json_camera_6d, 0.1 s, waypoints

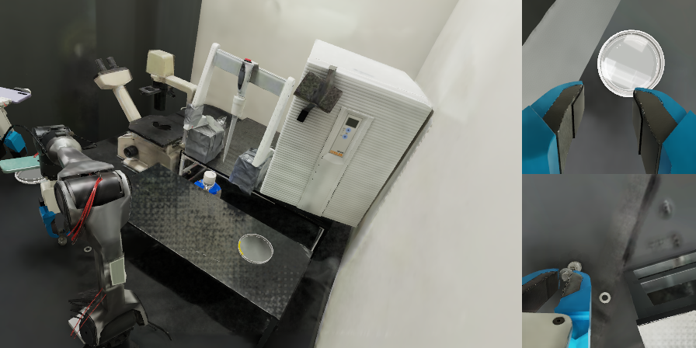R -555 157 821, -36 70 61, 72 -21 67, 16. L -798 -57 946, -27 59 77, 96 24 15, 45. Camera 782, 27 -79 -54
{"right": {"position": [-0.555, 0.157, 0.821], "rotation": [-0.596, -0.679, 0.428, 0.715, -0.208, 0.667], "gripper": 0.016}, "left": {"position": [-0.798, -0.057, 0.946], "rotation": [0.097, -0.773, 0.626, 0.959, 0.240, 0.148], "gripper": 0.045}}

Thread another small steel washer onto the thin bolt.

{"right": {"position": [-0.555, 0.153, 0.822], "rotation": [-0.593, -0.691, 0.414, 0.716, -0.216, 0.664], "gripper": 0.001}, "left": {"position": [-0.798, -0.058, 0.946], "rotation": [0.093, -0.776, 0.624, 0.959, 0.238, 0.154], "gripper": 0.044}}
